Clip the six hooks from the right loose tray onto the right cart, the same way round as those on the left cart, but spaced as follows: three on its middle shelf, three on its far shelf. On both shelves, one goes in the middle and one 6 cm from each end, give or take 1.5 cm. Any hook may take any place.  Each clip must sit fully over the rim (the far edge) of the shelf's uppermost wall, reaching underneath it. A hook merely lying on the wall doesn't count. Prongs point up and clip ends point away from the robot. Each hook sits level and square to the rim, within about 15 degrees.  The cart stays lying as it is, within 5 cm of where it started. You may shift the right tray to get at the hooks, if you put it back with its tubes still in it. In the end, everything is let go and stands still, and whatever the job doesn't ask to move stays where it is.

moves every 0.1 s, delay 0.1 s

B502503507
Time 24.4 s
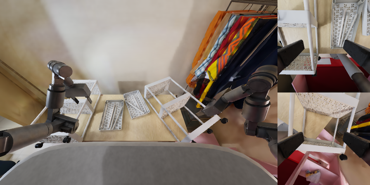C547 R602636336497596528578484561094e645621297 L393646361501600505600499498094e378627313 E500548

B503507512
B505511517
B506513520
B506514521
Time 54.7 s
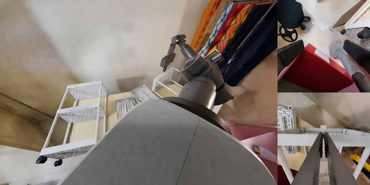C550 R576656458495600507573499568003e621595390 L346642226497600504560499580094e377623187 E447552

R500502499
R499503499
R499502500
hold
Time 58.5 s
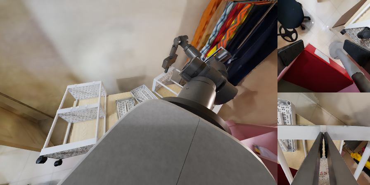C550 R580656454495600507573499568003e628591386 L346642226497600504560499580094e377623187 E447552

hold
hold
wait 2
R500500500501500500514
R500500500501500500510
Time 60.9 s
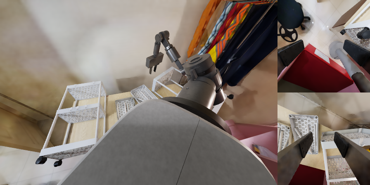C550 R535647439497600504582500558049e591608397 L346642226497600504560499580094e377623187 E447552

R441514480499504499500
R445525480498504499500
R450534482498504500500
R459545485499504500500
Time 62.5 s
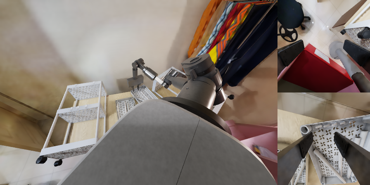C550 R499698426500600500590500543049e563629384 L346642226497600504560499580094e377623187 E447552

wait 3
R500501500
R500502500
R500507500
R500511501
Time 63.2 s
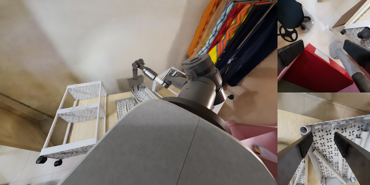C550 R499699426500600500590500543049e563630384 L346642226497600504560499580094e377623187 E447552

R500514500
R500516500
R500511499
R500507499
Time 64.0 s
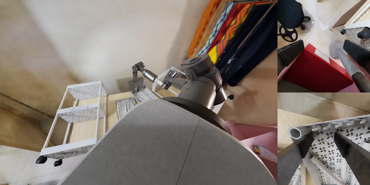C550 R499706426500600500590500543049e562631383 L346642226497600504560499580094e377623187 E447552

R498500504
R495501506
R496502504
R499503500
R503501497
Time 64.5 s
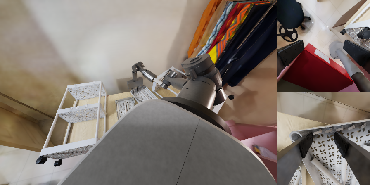C550 R498706428500600500590500543049e561631383 L346642226497600504560499580094e377623187 E447552

R505499495
R506500494
R506500493
R504500495
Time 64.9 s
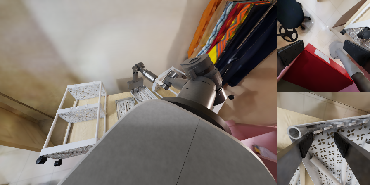C550 R499706425499600500590500544049e563631382 L346642226497600504560499580094e377623187 E447552

R502501496
R500497498
R500494500
R500488501
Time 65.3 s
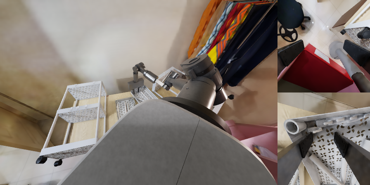C550 R500706424500600500590500544049e564632382 L346642226497600504560499580094e377623187 E447552

R500483501
R499482501
R499484500
R498491500500489500495
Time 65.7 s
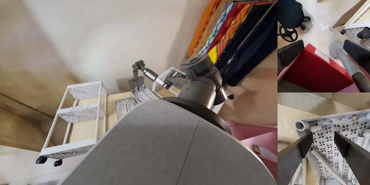C550 R500699424500600500590500544049e564630384 L346642226497600504560499580094e377623187 E447552

R498497501500478500495
R497499502500468500494
R496500502500460499494
R495499502500459499494
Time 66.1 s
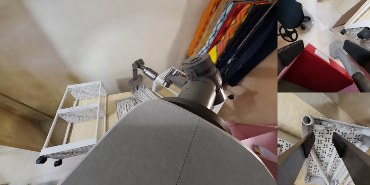C550 R499698424501600499559500581039e564628386 L346642226497600504560499580094e377623187 E447552

R495499502500459500494
R495499502500459500494
R495499502500458500494
R495500502500459500494
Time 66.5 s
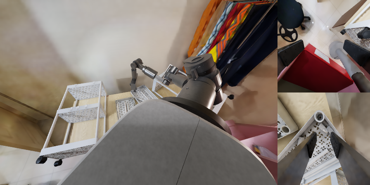C550 R496698425501600499498501600029e564624390 L346642226497600504560499580094e377623187 E447552

R496500502500459500494
R497501502500466500494
R498502501500474500494
R499502500500483500494
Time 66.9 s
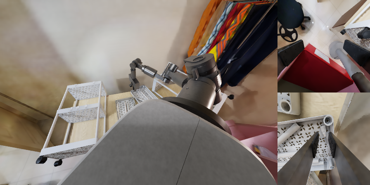C550 R495698426501600500447501585019e564622392 L346642226497600504560499580094e377623187 E447552

R500501500500493500494
hold
hold
hold
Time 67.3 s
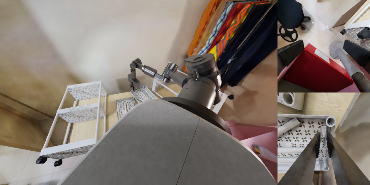C550 R495698426501600500442501581013e564622392 L346642226497600504560499580094e377623187 E447552

hold
R500505501
R500510501
R500511500
R501511500
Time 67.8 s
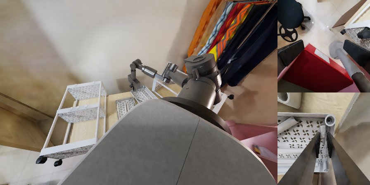C550 R495701427501600500442501581013e564622392 L346642226497600504560499580094e377623187 E447552

R501507501
R501505501
R500503500
R500502500
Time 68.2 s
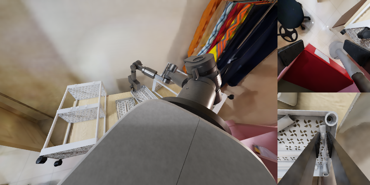C550 R496704427501600500442501581013e564623391 L346642226497600504560499580094e377623187 E447552

hold
hold
R500500500500500500495
R500500500500500500495
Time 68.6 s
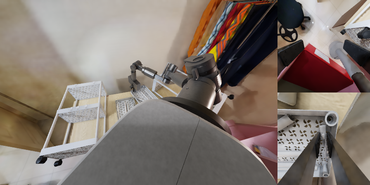C550 R496704427501600500442501581008e564623391 L346642226497600504560499580094e377623187 E447552

R500500500500500500495
R500500500500500500495
hold
hold
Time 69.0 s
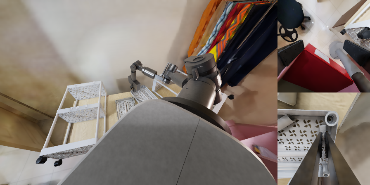C550 R496704427501600500442501581004e564622392 L346642226497600504560499580094e377623187 E447552

hold
R500500500500500500507
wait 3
R501493500
R501486500
R503475499
R504465499
R502457500500505500500
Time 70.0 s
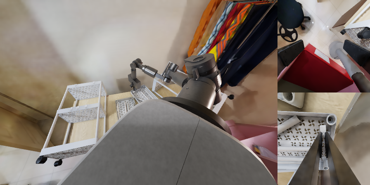C550 R497694426501600500441501581004e565620394 L346642226497600504560499580094e377623187 E447552

R501451501500510501500
R500444501500514502500
R500439501500518501500
R504438504501519501500
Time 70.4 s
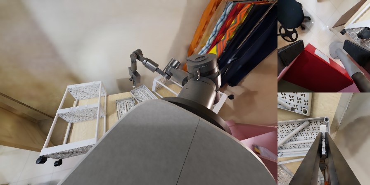C550 R497671426500600499459501591005e565614398 L346642226497600504560499580094e377623187 E447552

R509440506501518502500
R519444513501518502500e500486508
R528449518501518502500e505486507
R540462523500519502500
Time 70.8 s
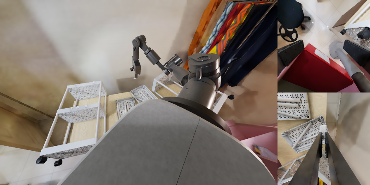C550 R504647431497600501485499599005e567607402 L346642226497600504560499580094e377623187 E447552

R546473528500519501500
R551485531500520501500
R553494532501519502500
R555498532501519501500
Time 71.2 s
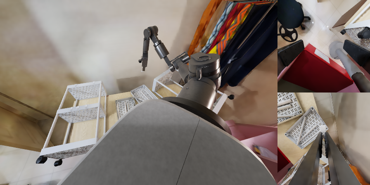C550 R525639444496600503514498599005e579602403 L346642226497600504560499580094e377623187 E447552

R554499531500519501500e531495496
R555499532500520502500e529494495
R554500531500519501500
R554500531500519501500
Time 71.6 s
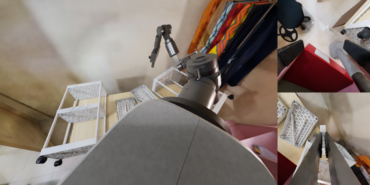C550 R549639457495600504541498591005e592599402 L346642226497600504560499580094e377623187 E447552

R554500531501519501500
R555500532501519501500
R554499531500519502500
R555502531500515502500
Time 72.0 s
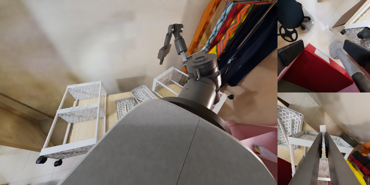C550 R572639470494600506565499576005e601594401 L346642226497600504560499580094e377623187 E447552

R555505530500510501500
R543516520500505500500
R531525510
R519525502
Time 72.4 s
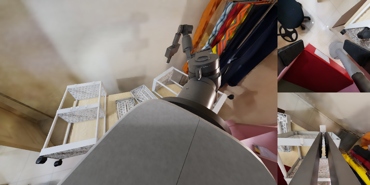C550 R590646479494600507572500570005e605590401 L346642226497600504560499580094e377623187 E447552

R510523498
R506517497
R504511498
R501505499
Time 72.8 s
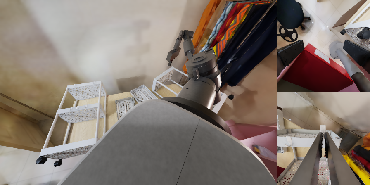C550 R594653479494600507571499570005e608591399 L346642226497600504560499580094e377623187 E447552

hold
hold
hold
R504503498501504501500
R507506495501508501500
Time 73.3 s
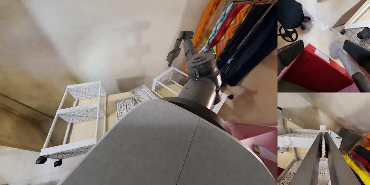C550 R593654478493599507573500568004e610592398 L346642226497600504560499580094e377623186 E447552

R508505494500505500500
R506503494
R503502496
R502503498
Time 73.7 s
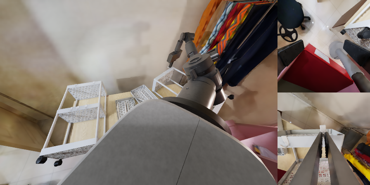C550 R596656476494600508576500565004e614592396 L346642226497600504560499580094e377623187 E447552

R500503500
R499503500
R499502500
hold
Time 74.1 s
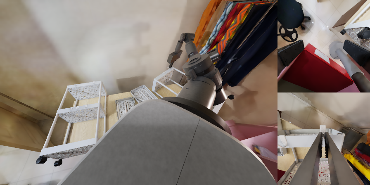C550 R597656476494600508576499565004e615592395 L346642226497600504560499580094e377623187 E447552

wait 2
R501499499
R502497499
R502498499
R502500499
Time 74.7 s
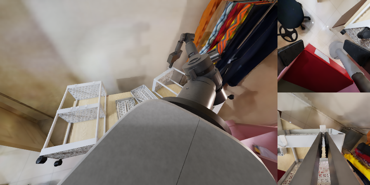C550 R597656476494599508576499565004e615592395 L346642226497600504560499580094e377623187 E447552

hold
hold
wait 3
R501500499
R502500498
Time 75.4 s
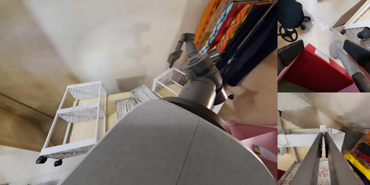C550 R597656475494600508576499565004e616592394 L346642226497600504560499580094e377623187 E447552

R502500498
R503500497
R503501497
R504501497
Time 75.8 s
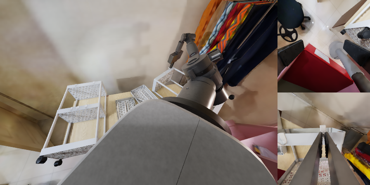C550 R598656474494600508576500565004e618592393 L346642226497600504560499580094e377623187 E447552

R503500496
R502500498
hold
hold
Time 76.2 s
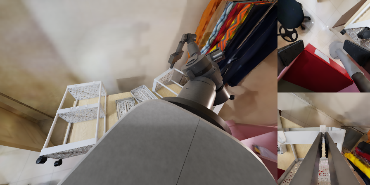C550 R599656473494600508576500565004e619591393 L346642226497600504560499580094e377623187 E447552

hold
R500500499499505500500
R500500499499510501500
R500500499500496500500
R501500500501481498500
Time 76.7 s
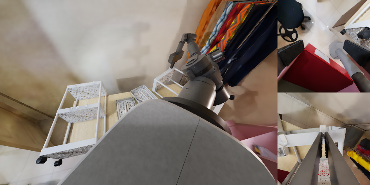C550 R599656473494600508578500563004e619591393 L346642226497600504560499580094e377623187 E447552

R501500500501498500500
R500500499499518502500
R501500498499507500500
R501500499501492499500
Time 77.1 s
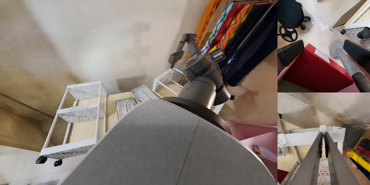C550 R600656473494600508580500559004e620591392 L346642226497600504560499580094e377623187 E447552

R501500500501493500500
hold
hold
hold
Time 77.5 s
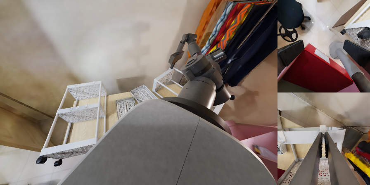C550 R600656473494599508577500564004e621591392 L346642226497600504560499580094e377623187 E447552

R500500500500500500514
R500500500500500500510
hold
hold
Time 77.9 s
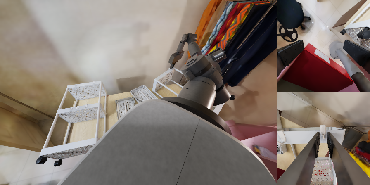C550 R600656473494599508576500564014e621591392 L346642226497600504560499580094e377623187 E447552

hold
hold
hold
R499501500500482498540
R499501500500463496540
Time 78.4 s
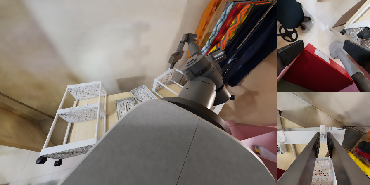C550 R600656473494600508568498574033e620591393 L346642226497600504560499580094e377623187 E447552

R499501500499453496527
R499501501499447495506
R498501501500447495500
R498501501500446496500
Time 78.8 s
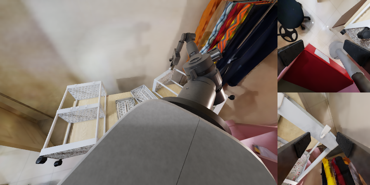C550 R600656473497600503495497600060e616591395 L346642226497600504560499580094e377623186 E447552

R499501501500447496500
R499502501500448495500
R500508500500471497500
R500512500500496500500
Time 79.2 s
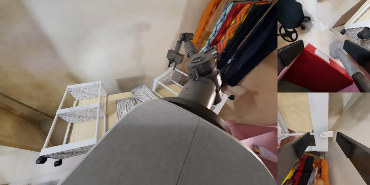C550 R599658473501600502433499574060e614591397 L346642226497600504560499580094e377623186 E447552

R499508500500500500495
R500503500500500500495
R500501500500501500494
R499501500500501500494
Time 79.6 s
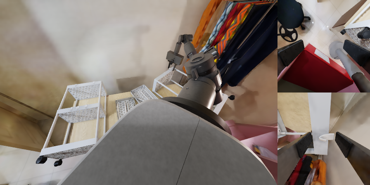C550 R599660473501600502433499574052e614592397 L346642226497600504560499580094e377623187 E447552

R499500501500501500494
R499500501500501500494
R499500501500501500494
R500500500500501500494
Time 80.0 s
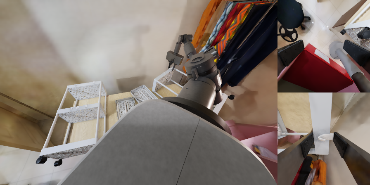C550 R599660473501600502433499575043e613592397 L346642226497600504560499580094e377623186 E447552

R500500500500500500494
R500500500500500500494
R500501500500500500494
R500500500500500500494
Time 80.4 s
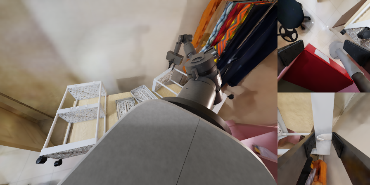C550 R599660473501600502434499575037e613592397 L346642226497600504560499580094e377623186 E447552

R500500500500500500495
R500500500500501500514
R500500500500501500514
R500500500500500500505
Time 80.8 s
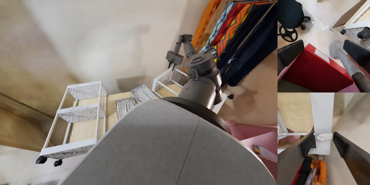C550 R599660473501600502434499575051e613592397 L346642226497600504560499580094e377623187 E447552

hold
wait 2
R500494500
R500488500
R496478497
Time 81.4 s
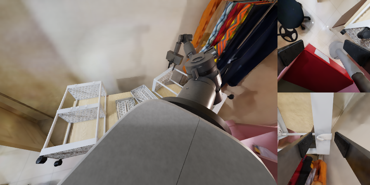C550 R599658473500600502434499575051e613591397 L346642226497600504560499580094e377623187 E447552

R492470493
R477480489
R464495485
R450499479499501500495
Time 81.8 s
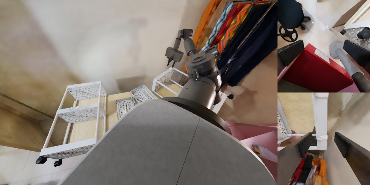C550 R590650469501600502434499575051e612591397 L346642226497600504560499580094e377623187 E447552

R441498475499501500495
R439497475500500500494
R439497474500500500494
R438497475499500500494
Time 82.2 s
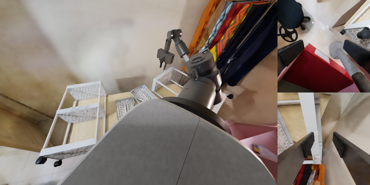C550 R565649458501600501436499577041e604597399 L346642226497600504560499580094e377623186 E447552

R437497475499500500494
R437498475500500501494
R438499475500500501494
R439505474499500500494
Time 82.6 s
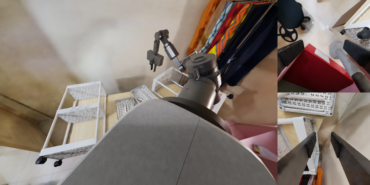C550 R538648448500600501436500577031e588604401 L346642226497600504560499580094e377623186 E447552

R438510474499500500494
R441522476500500500494
R445530477500500500494
R455541480499501500494
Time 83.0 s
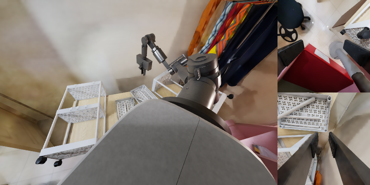C550 R514656438501600500437500578021e571611399 L346642226497600504560499580094e377623186 E447552

R462550483499501500494
R471557486499500500494
R478563489e488526480
R488554492e493521482
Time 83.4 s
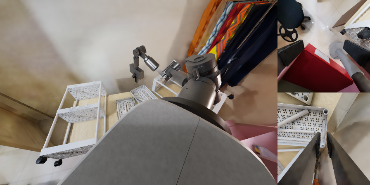C550 R501680433501600499438501579013e563619393 L346642226497600504560499580094e377623187 E447552

R493545494500501500500
R496532497
R498524498
R498516499
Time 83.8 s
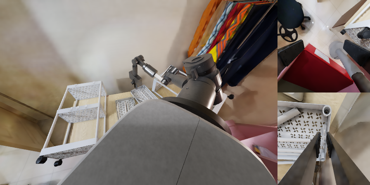C550 R498694432500600500439500579013e562625389 L346642226497600504560499580094e377623187 E447552

R498510499
R499506499
R500504499
R500502500
